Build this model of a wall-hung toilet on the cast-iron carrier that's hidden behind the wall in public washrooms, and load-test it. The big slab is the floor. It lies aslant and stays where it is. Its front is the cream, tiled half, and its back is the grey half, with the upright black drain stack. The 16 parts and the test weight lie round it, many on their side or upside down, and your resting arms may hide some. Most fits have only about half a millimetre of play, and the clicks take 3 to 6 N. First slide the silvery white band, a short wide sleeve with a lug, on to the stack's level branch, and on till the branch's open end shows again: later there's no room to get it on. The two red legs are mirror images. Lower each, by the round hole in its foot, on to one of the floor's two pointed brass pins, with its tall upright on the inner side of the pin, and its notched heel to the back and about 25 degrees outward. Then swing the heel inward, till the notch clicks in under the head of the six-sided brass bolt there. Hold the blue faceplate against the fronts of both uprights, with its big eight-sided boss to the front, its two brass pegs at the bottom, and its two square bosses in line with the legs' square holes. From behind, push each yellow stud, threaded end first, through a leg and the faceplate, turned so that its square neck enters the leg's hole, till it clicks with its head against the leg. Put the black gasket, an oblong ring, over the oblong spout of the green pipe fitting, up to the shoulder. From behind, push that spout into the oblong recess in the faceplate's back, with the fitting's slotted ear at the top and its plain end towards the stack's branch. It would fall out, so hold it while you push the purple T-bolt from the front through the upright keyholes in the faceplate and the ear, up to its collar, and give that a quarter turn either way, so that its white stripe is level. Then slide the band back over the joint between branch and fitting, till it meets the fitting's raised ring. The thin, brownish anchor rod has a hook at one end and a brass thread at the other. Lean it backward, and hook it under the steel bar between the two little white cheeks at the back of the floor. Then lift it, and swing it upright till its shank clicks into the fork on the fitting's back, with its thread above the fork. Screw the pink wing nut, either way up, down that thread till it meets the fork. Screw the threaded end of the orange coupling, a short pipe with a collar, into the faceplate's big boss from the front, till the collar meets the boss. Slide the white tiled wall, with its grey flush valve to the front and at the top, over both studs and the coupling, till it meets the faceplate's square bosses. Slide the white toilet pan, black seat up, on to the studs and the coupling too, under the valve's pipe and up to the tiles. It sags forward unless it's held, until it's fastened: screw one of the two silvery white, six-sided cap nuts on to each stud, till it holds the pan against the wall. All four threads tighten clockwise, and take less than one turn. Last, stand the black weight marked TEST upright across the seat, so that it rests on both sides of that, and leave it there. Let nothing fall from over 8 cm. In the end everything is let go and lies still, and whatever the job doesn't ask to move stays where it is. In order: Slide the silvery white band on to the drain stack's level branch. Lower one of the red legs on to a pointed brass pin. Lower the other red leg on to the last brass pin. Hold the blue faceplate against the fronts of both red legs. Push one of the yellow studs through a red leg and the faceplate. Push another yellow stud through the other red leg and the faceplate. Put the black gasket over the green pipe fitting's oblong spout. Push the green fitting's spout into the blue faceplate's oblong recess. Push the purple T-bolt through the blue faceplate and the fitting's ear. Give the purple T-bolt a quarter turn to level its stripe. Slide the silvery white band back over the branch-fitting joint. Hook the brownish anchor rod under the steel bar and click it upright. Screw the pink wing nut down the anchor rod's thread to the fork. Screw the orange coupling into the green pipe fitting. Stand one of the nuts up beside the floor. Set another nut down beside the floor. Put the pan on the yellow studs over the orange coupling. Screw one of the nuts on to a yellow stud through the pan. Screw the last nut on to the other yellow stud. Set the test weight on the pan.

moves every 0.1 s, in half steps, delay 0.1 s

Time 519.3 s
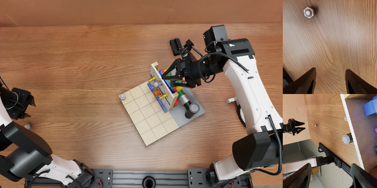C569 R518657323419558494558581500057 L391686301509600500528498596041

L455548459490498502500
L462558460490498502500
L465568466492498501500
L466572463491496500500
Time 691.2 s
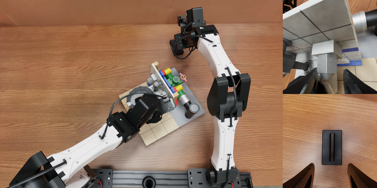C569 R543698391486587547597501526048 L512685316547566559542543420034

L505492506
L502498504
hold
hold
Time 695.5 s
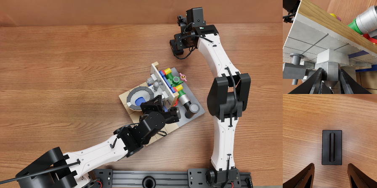C569 R543698391486587547597501526048 L513682316537541583529580447024

L498500501503498507500
L498500501
hold
hold
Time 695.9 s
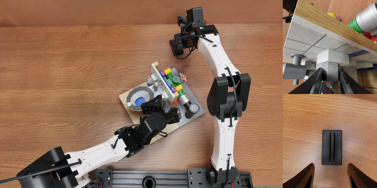C569 R543698391486587547597501526048 L513682316535541584527582449024

hold
hold
L497500503498500496490
L497500503497502493490
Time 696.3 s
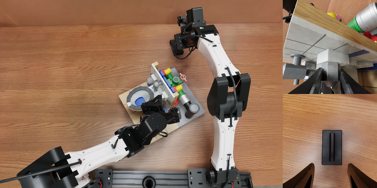C569 R543698391486587547597501526048 L513682316535541584526582449024

L499500503497502493490
L502500499497502493490
L502500499497502493514
L502500499497502493511
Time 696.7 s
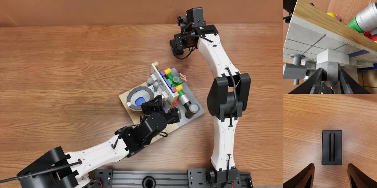C569 R543698391486587547597501526048 L513682316535541584526582449026

L502502499495502494506
L504502498494504492500
L505500498496504491500
L506500495497504493500
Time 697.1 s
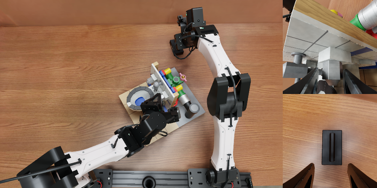C569 R543698391486587547597501526048 L513682317534541585526582450034

L504500494497504493500
L502502495
L494492476
L486484465
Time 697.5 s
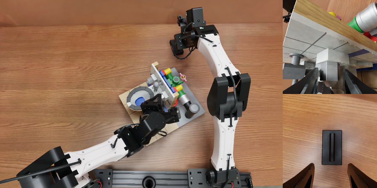C569 R543698391486587547597501526048 L513683316536542583528581448034

L485478461
L489482461
L488490468
L486492473
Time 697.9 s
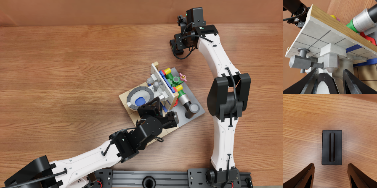C569 R543698391486587547597501526048 L511679311539541582529579446034

L486492478502496504500
L487494482502496504500
L488494483503496503500
L488496483504496505500
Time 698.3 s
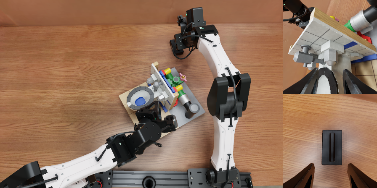C569 R543698391486587547597501526048 L510678307539542582529579446034

L487496482502496505500
L490498487502496505500
L492498493503496503500
L494500496503496503500
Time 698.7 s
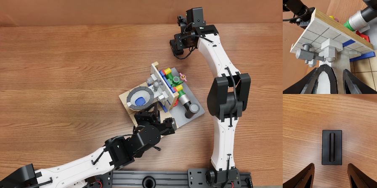C569 R543698391486587547597501526048 L509677305539542582529579446034

L496502495502496504500
L497500497
L497500497
hold
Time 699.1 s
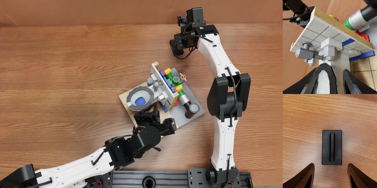C569 R543698391486587547597501526048 L508677305538542583529580447034

hold
hold
hold
hold
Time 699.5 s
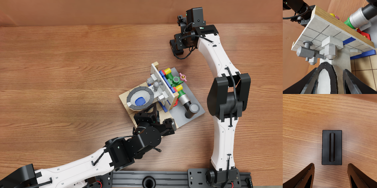C569 R543698391486587547597501526048 L508677305536542583529580448034

hold
R498524514500502500482 L492492482491500489500
R494550527502502499482 L481484463483500477500
R493570538502502499491 L471472456476496461500
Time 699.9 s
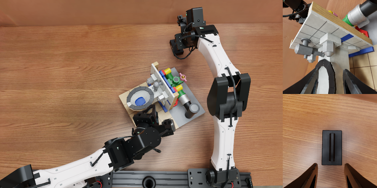C569 R543699392486587548597501526035 L506677303536544583529579446034

R491582539 L468476458470496454500
R492564535 L465492461466496454507
R491542533 L464498464465498452507
R492516526 L463502466463498453511
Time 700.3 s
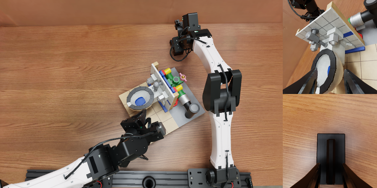C569 R543711396487588546597501525031 L499672297542545579545565439039

R493502519 L461504472463498453508
R493498514504502500490 L462506475462500454511
R494500511504502500490 L468510477463502457508
R494500511503502501495 L486510480473506469500
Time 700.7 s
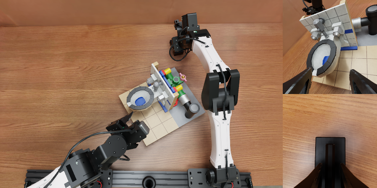C569 R542712398487587547597501525024 L489671293549546574562542433053

R493502510503502501488 L495512478473508470505
R494504505500502500489 L491514480473508475505
R496508502500502500495 L488512483475506474500
R498508501 L498508486482508480500
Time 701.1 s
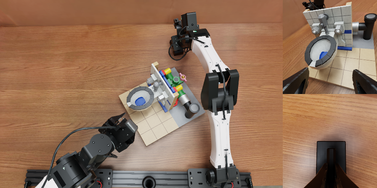C569 R542711399487587548597501525012 L484672292555545570568524431059

R500508500500500500488 L502510484482508480500
R500508500500500500488 L500512485479508479500
R500508500500500500489 L494510487479506477500
R500508500 L498510486480508480500
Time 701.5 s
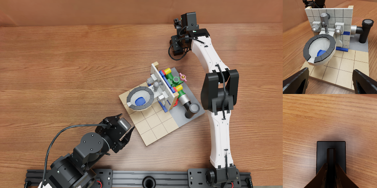C569 R542711399487587548597501524012 L482672291559544567571512430059

R499508498 L503508483477508473500
R499508498 L504508485471508465500
R500508496 L507508486476508471500
R500508496 L512506483483512481500
